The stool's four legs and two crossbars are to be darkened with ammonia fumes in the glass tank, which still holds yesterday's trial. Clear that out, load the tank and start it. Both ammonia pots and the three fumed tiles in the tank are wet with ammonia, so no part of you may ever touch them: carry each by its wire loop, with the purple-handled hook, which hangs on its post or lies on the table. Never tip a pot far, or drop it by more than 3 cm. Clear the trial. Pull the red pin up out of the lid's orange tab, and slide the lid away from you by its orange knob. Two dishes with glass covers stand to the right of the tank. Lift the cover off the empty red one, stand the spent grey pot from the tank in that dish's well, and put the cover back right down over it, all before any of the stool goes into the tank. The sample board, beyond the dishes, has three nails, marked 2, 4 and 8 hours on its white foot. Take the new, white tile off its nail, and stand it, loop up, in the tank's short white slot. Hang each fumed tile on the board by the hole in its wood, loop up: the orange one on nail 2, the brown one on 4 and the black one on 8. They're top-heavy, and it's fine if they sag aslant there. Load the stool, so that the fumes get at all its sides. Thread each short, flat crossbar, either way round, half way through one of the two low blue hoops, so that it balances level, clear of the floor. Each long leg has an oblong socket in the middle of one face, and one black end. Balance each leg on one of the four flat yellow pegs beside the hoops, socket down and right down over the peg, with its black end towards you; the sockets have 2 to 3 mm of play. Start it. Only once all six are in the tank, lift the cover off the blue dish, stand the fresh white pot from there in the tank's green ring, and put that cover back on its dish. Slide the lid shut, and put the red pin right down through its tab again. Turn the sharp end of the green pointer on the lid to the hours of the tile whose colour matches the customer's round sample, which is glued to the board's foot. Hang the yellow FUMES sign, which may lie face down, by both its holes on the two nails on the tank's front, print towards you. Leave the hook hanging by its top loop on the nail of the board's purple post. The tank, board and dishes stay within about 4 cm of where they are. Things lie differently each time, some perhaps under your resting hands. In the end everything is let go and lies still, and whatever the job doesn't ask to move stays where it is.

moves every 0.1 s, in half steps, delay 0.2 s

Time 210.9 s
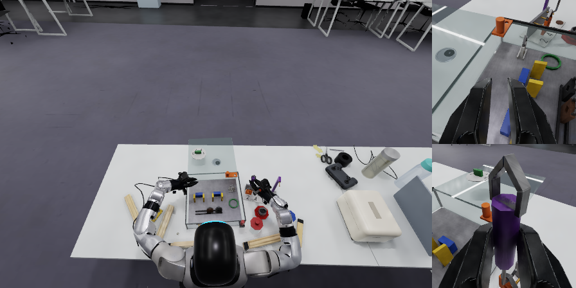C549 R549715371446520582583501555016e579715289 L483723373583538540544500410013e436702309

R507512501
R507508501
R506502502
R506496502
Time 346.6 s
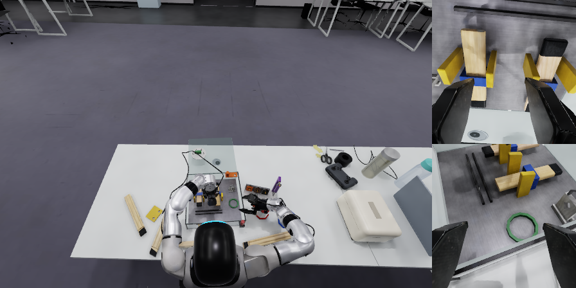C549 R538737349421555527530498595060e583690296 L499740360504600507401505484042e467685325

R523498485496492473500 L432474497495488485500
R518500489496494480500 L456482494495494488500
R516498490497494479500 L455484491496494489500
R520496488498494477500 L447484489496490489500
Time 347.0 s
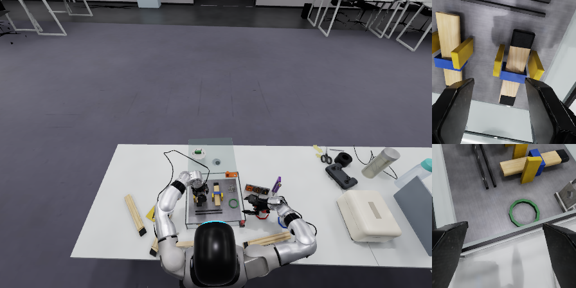C549 R541736347427565523526495596060e583687295 L487736361510599506404512476042e457684323

R525492490499492473500 L429482487496486489500
R518494492498494480500 L455488488496494489500
R518494492498494480500 L456494484498494490500
R522494490498494477500 L446496480498490490500
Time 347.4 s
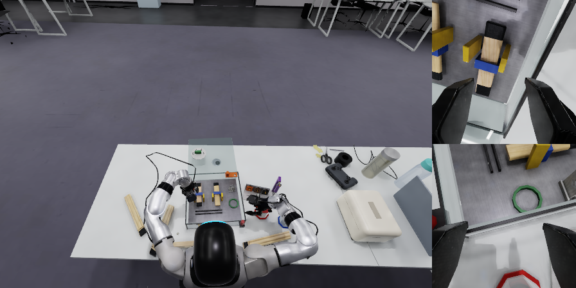C549 R544735345436574519521494598060e583684294 L476733359516599505407517468042e448682320

R525492490499492473500 L429496476499486489500
R519496493498496480500 L456498481498494490500
R521496491498496480500 L457504476499494492500
R525496490500494476500 L450510473501490493500
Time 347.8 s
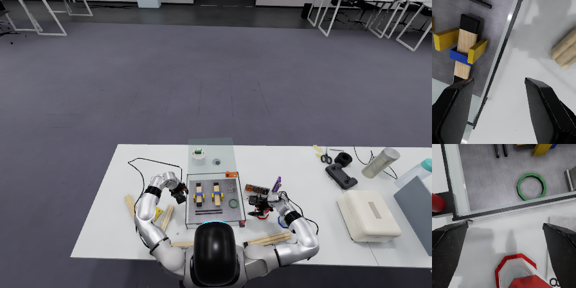C549 R546734343444582515515493599060e583682293 L464732356520598506411521460042e441682314

R527496486499492473500 L434514467502488494500
R521498491500494479500 L455514475501494496500
R522500490500496479500 L458520472500494497500
R526500488500494476500 L450526466501492498500
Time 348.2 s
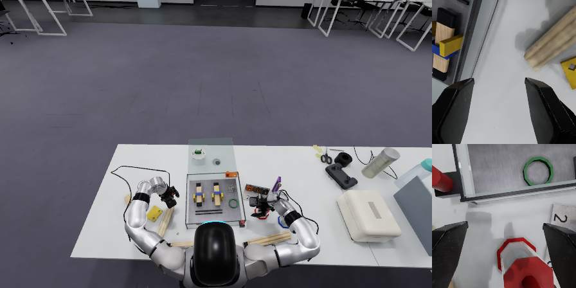C549 R550733341455588511510492599060e583680293 L454733352523597509415525454042e434683308

R530502483499494473500 L439532458501490498500
R523500488500496479500 L459524471501494498500
R531506482499494473500 L482514484
R539512476500490466500 L497506495
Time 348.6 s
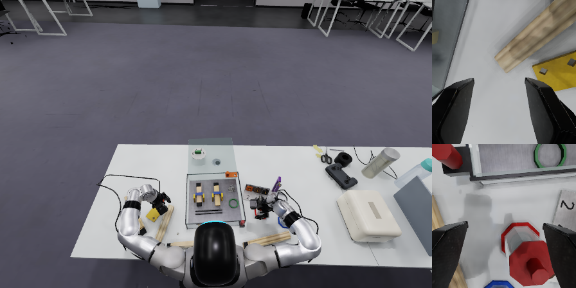C549 R553733338466594509505492600060e583679291 L444737346524596511419526448042e430683301

R550520466499488457500 L501506496
R552526460499488455500 L501506496
R555534455499488455500 L500506497
R554538452499488455500 L498506496
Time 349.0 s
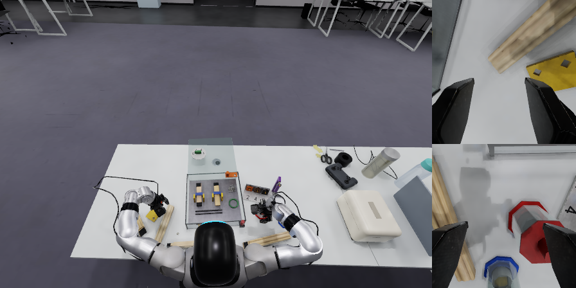C549 R559735334485599508497492600060e583678289 L443737345524596512419527448042e429684300

R554542452499488455500 L498504499
R553540456501488456500
R539526470502492470500
R535520475504494474500
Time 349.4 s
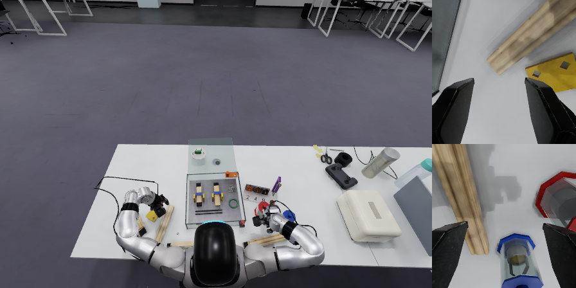C549 R568742325511599506487496599060e583677287 L443738344524596511419527448042e429684300

R532520475501494474500
R532520475500494476500
R525516480501494480500
R521512481500496482500
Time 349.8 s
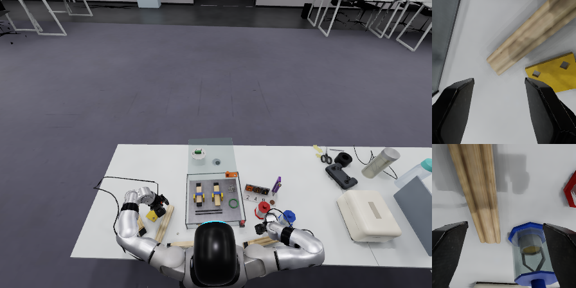C549 R574746320526596507482497598060e583678286 L443738344524596511419527448042e429684300

R519510484500496484500
R516508487499496486500
R516508485498498487500
R515508486499498489500
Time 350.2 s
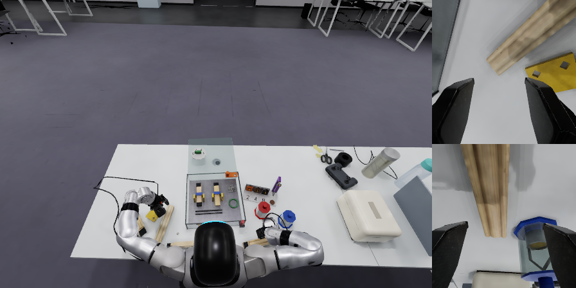C549 R577748318535593509479498598060e584680287 L443738344524596511419527448042e429684300

R514508483499498489500
R510506488499498492500
R505504491
R501502493
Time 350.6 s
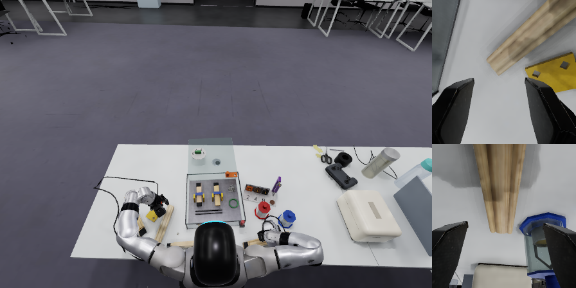C549 R579749316541591510478500598060e584681288 L443738344524596511419527448042e429684300

R499504492
R499504492
R501504493
R501502493
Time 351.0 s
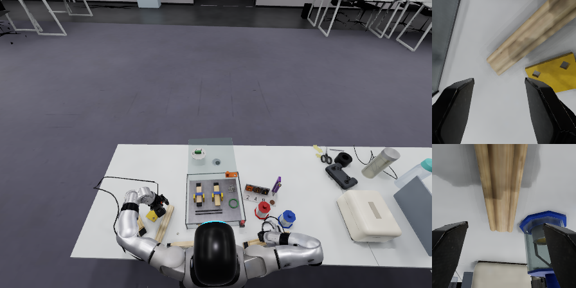C549 R580749316542590510478499597060e584682288 L443738344524596511419527448042e429684300

R501502496
hold
hold
hold
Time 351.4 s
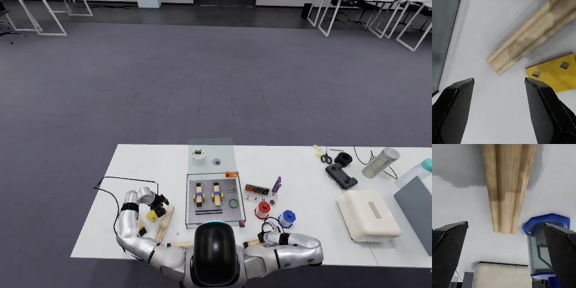C549 R580749315542590509478501597060e584682288 L443738344524596511419527448042e429684300

R509516502
R517530504
R515528505
R513526503
R510524503
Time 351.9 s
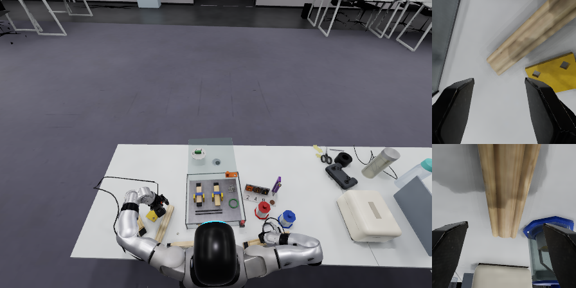C549 R581752316543590509478501597060e584683288 L443738344524596511419527448042e429684300

R512524502
R510520501
R506514500
R503514500
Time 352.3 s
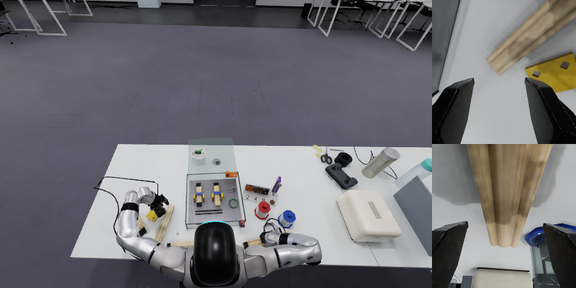C549 R584756316543590509478501597060e585685289 L443738344524596511419527448042e429684300

R504514501
R503512500
R506512500
R504514501
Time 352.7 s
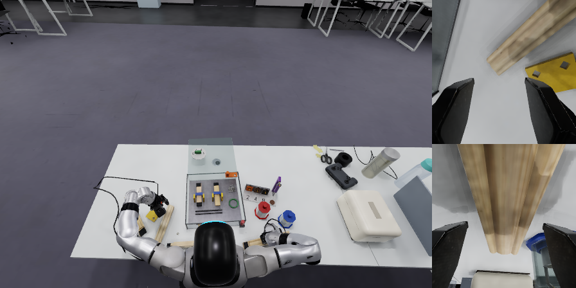C549 R585758316543590509477501597060e585686289 L443738344524596511419527448042e429684300

R503510500
R500506500
hold
hold
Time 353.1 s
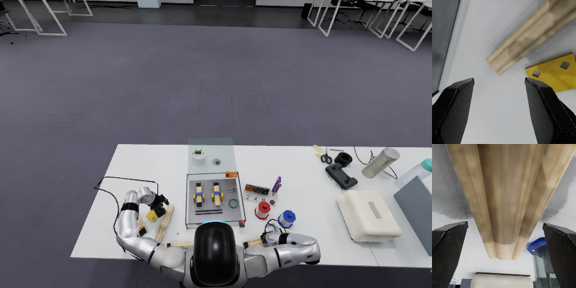C549 R585760317543590509477501597060e585687290 L443738344524596511419527448042e429684300

hold
hold
hold
R498500499500502500460
R500500500502500501460
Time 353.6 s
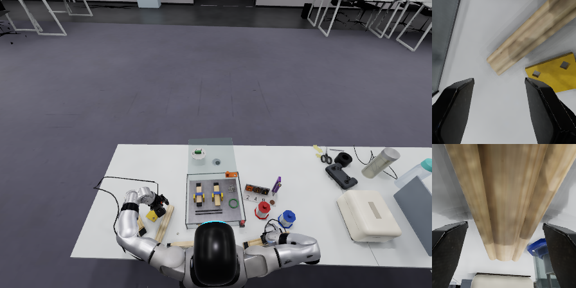C549 R585760316543590509478501597060e585687290 L443738344524596511419527448042e429684300

R500500500500500500460
R501500498500500500467
R500500500500500500467
R499500502500500500467
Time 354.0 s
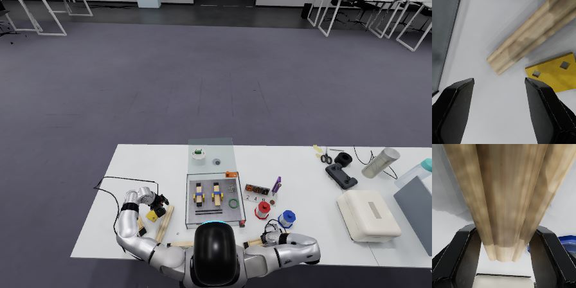C549 R585760316542590509478501598034e585687290 L443738344524596511419527448042e429684300

hold
hold
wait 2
R500480500 L500500500500500500539
R500460500 L500500500500500500539
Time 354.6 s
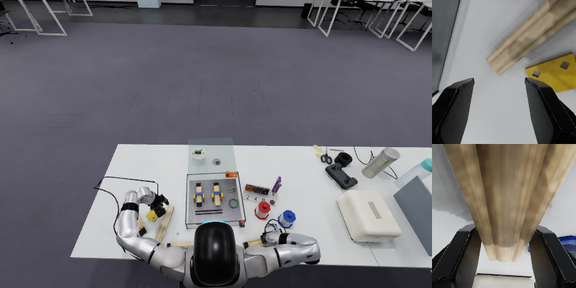C549 R585760316542590509478501598034e585687290 L443738344524596511419527448042e429684300

R498446499 L500500500500500500524
R497446497 L500500500500500500505
R492436503502490501490
R488428511504480498490
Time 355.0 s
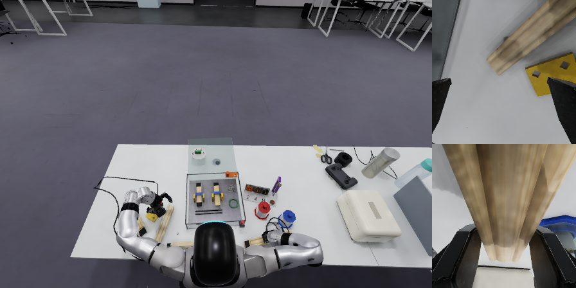C549 R586753317543590509478500598034e584681287 L443738344524596511419527448080e429684300

R484422515506474500490
R487452510503482500490
R484454515503484500490
R479448524503482500490
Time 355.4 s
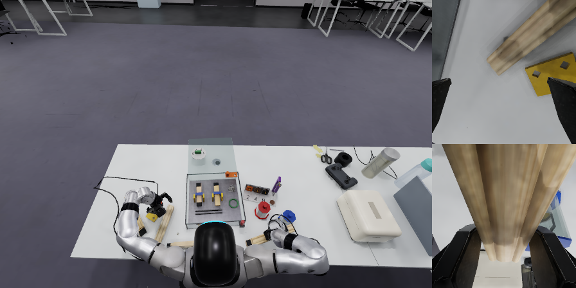C549 R585741318543589516469498595034e582672280 L443738344524596511419527448080e429684300

R480428533507480498490
R483450523503484500490
R485452524501486498490
R481444531503486497490
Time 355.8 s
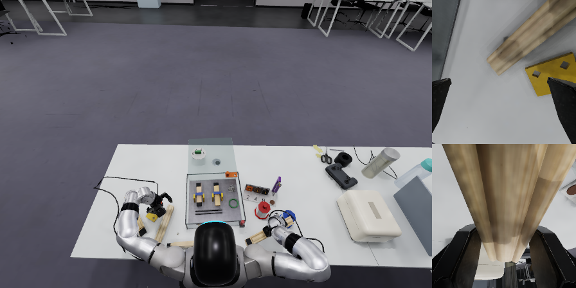C549 R581731323541588524458495590034e579669275 L443738344524596511419527448080e429684300

R478430541505484497490
R484448531504488498490
R483450533504488498490
R477444536504486498490
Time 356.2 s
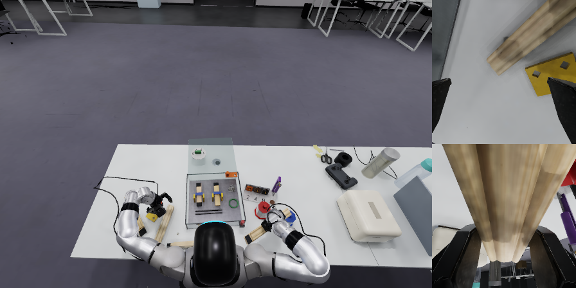C549 R577722328540587529449495586034e579669275 L443738344524596511419527448080e429684300

R470432548507482498490
R483448533507490498490
R480450536507490498490
R475446539505488497490
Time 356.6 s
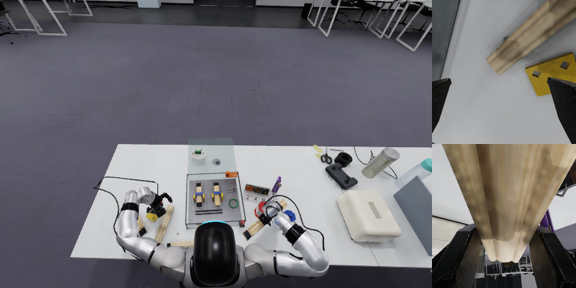C549 R573713334538586534440495580034e581671279 L443738344524596511419527448080e429684300

R479456534506490500490
R496470517504498498490
R502490507
R496494507497500500490
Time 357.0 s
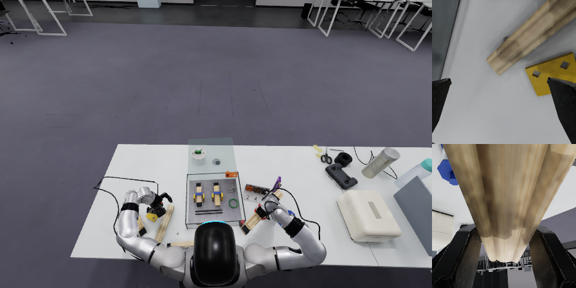C549 R568705340535584541433492574034e582674286 L443738344524596511419527448080e429684300

R496496507
R495496509494500498490
R495496512493500496490
R497502510490500497490 L526496501506516505500
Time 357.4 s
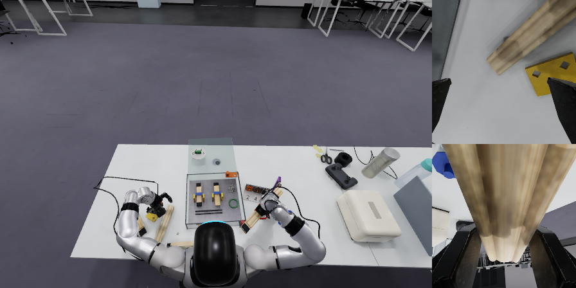C549 R567702342534583544431490572034e582673287 L443738344524596511419527448080e429684300

R497506510488500498490 L553492503512530508500
R478488526493492499490 L563488504515536510500
R458464543500484500490 L553488506513530509500
R450456552502480501490 L547486506513528509500
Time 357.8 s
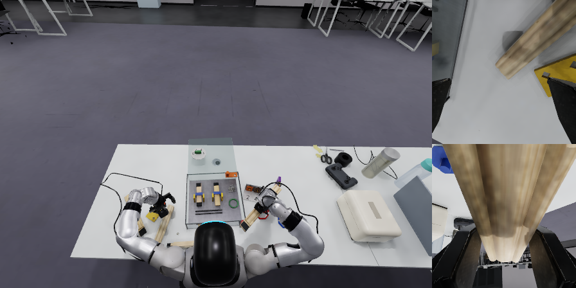C549 R565701344535584542429495570034e580670291 L448738344523597512413526458080e429683300

R465466538503486503490 L535490506509520505500
R459468539503486503490 L536490504509520505500
R448468545503482503490 L539488504510522506500
R435466555502476501490e450462537 L546486505513526509500
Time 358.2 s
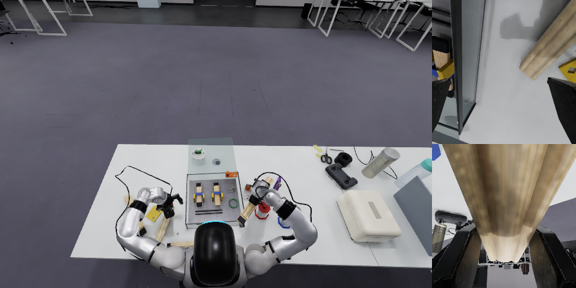C549 R558696351533584544422497562034e575665298 L456736345521597514407525473080e430682301

R458472540503484503490e463466519 L533490504509518508500
R460486537500486503490 L533492504509518508500
R452500541496484502490 L537492506510522506500
R432496549499476502490 L547492506512528508500
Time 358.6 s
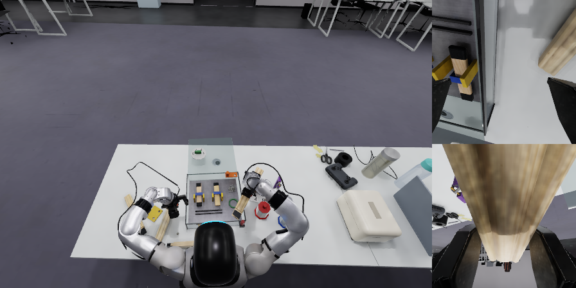C549 R549692359528583549414498552034e568660304 L462735345520597517403522486080e431682303

R453490536502484504490 L532492506510520506500
R452498535502484504490 L532494506510518506500
R445508537499480504490e455492525 L536498507512520508500
R431514544499476504490e444496531 L547498506512526508500
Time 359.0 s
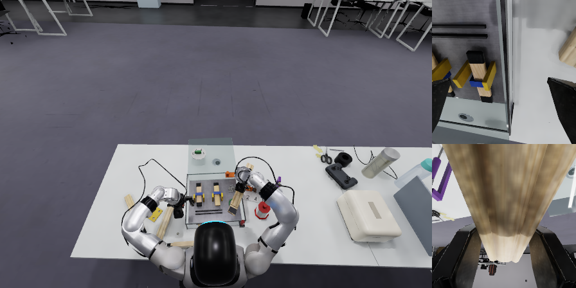C549 R540694366523584549409501541034e561659310 L469734346519596518402519500080e433682306

R460506532500486503490 L532496506510518506500
R463516528500486506490 L530498508510518506500
R457530529499484504490 L536502507513522506500
R447540534499480502490 L546502508515526507500
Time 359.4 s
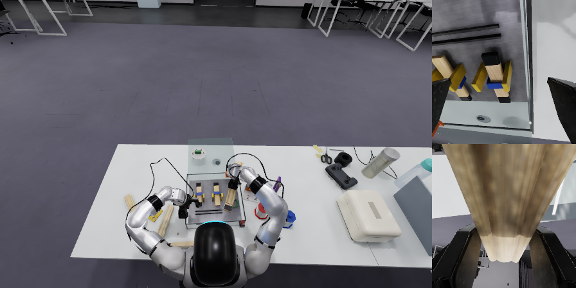C549 R530699371517586549404502529034e553660316 L475735346518596521402515513080e436682309

R464518527502486504490 L532500506512518505500
R471522525503488505490 L533500507510518506500
R468534525502486504490 L538500508512522508500
R459550526500482503490 L546504508515526507500e528514526
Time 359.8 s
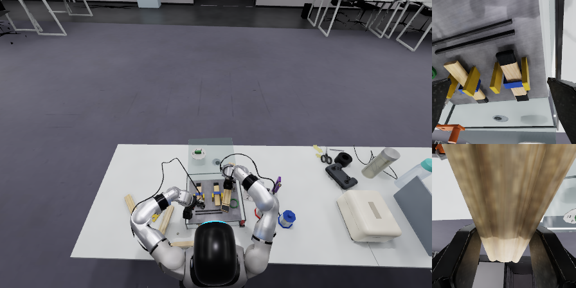C549 R523708375512588547402504518034e548664320 L482736347517596523404511526080e439684313

R473526522502488504490 L528502508512518505500e518514516
R483530520502490504490 L530498508512518505500
R483544517502488504490 L536498507512522508500
R480560517500486503490 L546500508512526508500
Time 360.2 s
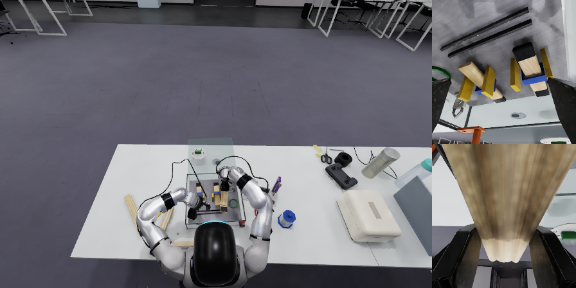C549 R518718378506589545400503508034e544669324 L488738347518595526408506539080e443685317

R486532517503490503490 L528496511510518506500
R490528518506492502490 L511496509507508504500
R494532516505494504490 L500496506
R494538513503494503490 L502496504
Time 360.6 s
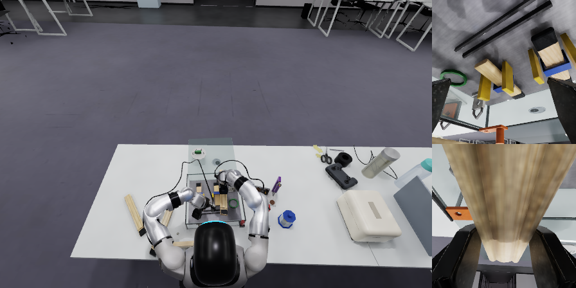C549 R515729378502590543400502499034e542675326 L495738348518594528414502550080e447686320

R494526513503494503490 L502496504
R495516515506496502490 L502496504
R497508516506498502490 L500496503
R497504516506500502490
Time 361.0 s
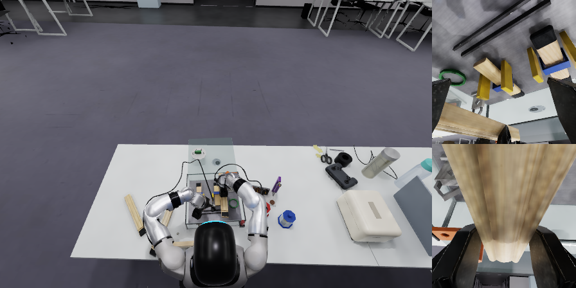C549 R515738378499591541400502494034e541679327 L495738348518594529414501550080e447686320

R497502513506500502490
R500500513506502502490
R498500512506502502490
R498500512
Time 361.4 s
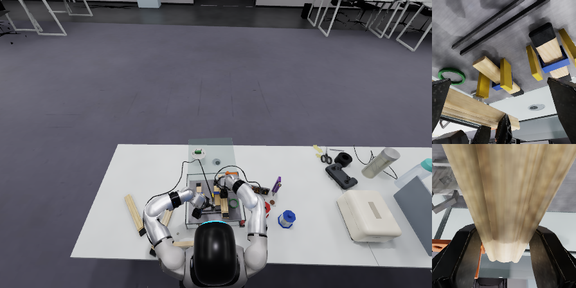C549 R514742379499591541400502493034e541682328 L495738348518594529414500551080e448686320

R495500512
R495494512
R497488513
R500484513507502501490
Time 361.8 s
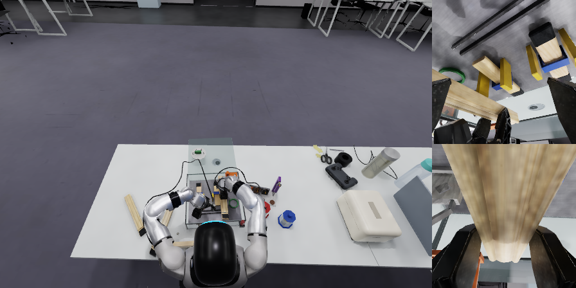C549 R514745379498591541400501493034e541683328 L495738348518594530414500551080e448686320

R500484513
R498484512
R501484514
R501484511
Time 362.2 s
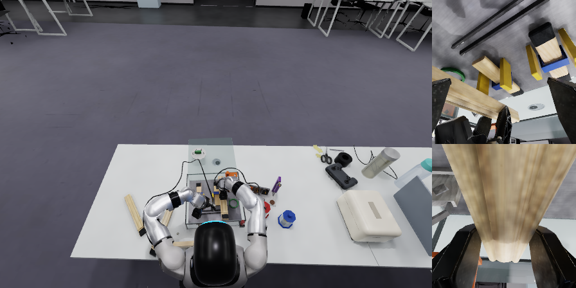C549 R514745379498591542400501493034e541683328 L495738348518594530414500550080e447686320

R499490507
R497494503
hold
hold
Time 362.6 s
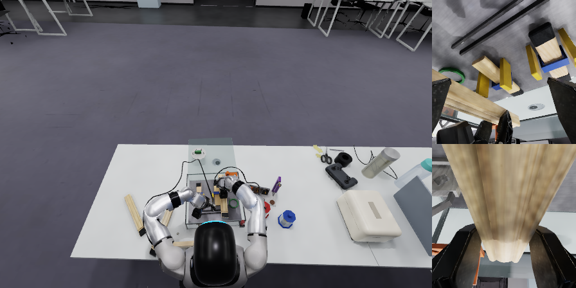C549 R514743380499590544400502494034e540683328 L495738348518594530414500550080e447686320

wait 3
R497502500499498502490
R496502502
R497504500500498503490
R498506499
R501508498
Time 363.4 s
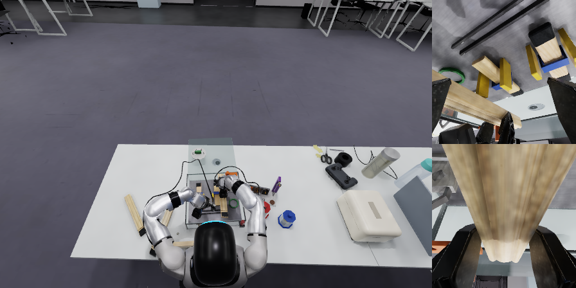C549 R514743381497590544400500493034e540683328 L495738348518594530414500550080e447686320

R501508498
R501508496
R501510498
R503514497
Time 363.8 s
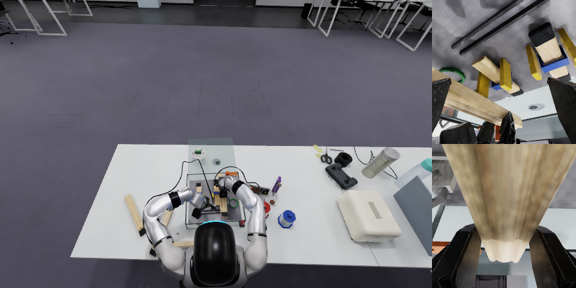C549 R513743381496589545400499493034e540683328 L495738348518594530414500550080e447686320

R503514500
R501512498
R500516500
R500518500
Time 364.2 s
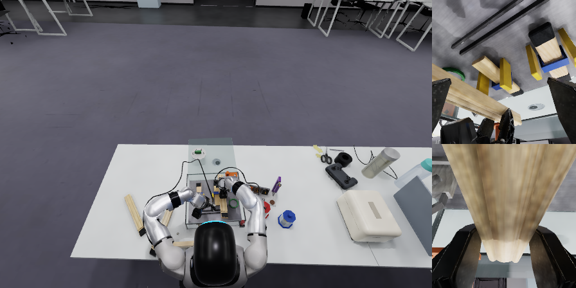C549 R514745381496590544400499493034e540684328 L495738348518594530414500550080e447686320

R501514498
R501514498
R501516498
R503514500
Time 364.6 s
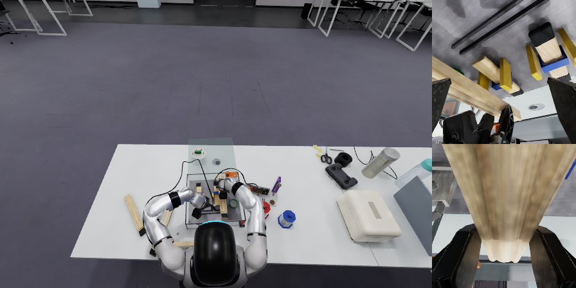C549 R513747381496590544400499493034e540685328 L495738348518594530414500550080e447686320

R500514500
R500516500
R500516500
R502510501
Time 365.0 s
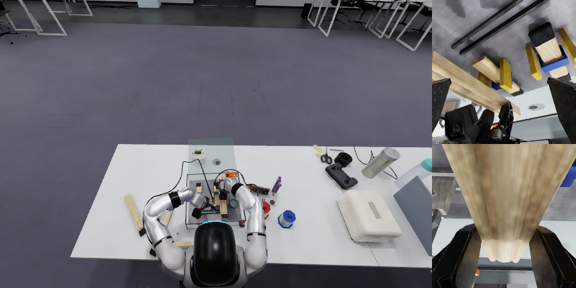C549 R513749381496590544400499493034e540686328 L495738348518594530414500550080e447686320

R501506498
R503506497
R501506496
R500500500
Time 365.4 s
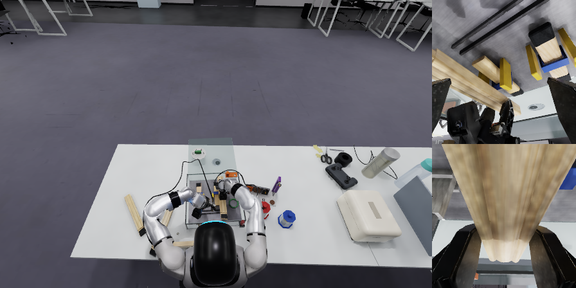C549 R513750381496589545400499493034e539687328 L495738348518594530414500550080e447686320

hold
hold
hold
hold
R500500500502500501514
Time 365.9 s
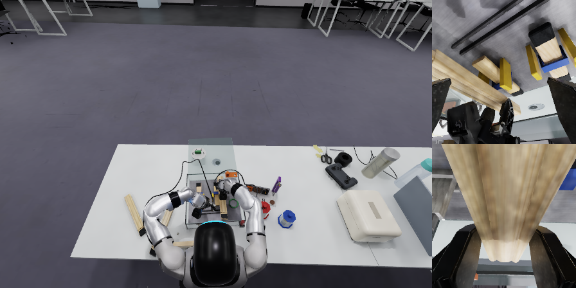C549 R513750381497590544400500493034e539687328 L495738348518594530414500550080e447686320

R500500500502500501507
hold
hold
hold
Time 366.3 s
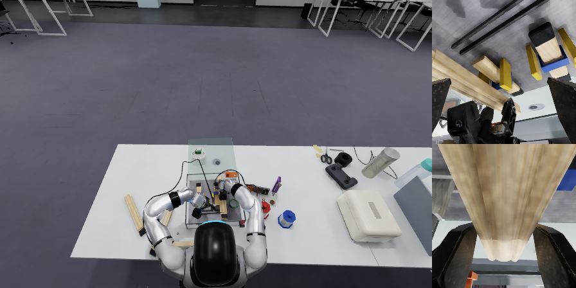C549 R513750381496589544400499493041e539687328 L495738348518594530414500550080e447686320

hold
hold
hold
hold
R500494497
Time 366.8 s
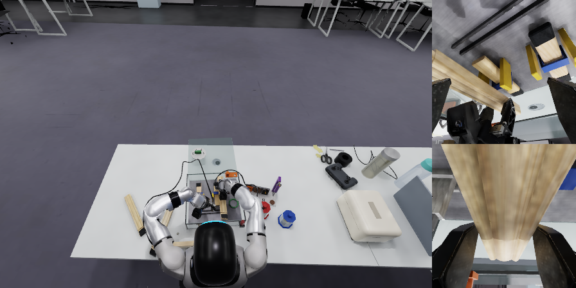C549 R513750381496589545400499493041e540687328 L495738348518594530414500551080e447686320

R501486493
R498480490
R495478490
R493478489
R493478489
